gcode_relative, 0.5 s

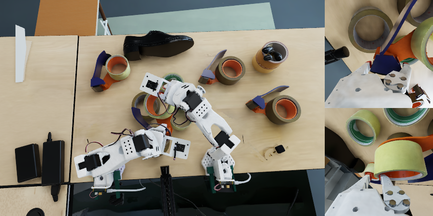R 199 -7 162, 45 36 -82, -86 43 -28, 13. L 62 2 126, 8 -29 -95, 95 -27 16, 53. Camera 6 14 696, 26 -3 -96, -5 -100 2

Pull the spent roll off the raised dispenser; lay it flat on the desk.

T1 G91 G1 X-3.5 Y2.0 Z0.3 A-0.1 B0.2 C0.5 S0.0
T2 G91 G1 X1.5 Y0.1 Z0.1 A0.0 B-0.3 C-0.4 S12.8
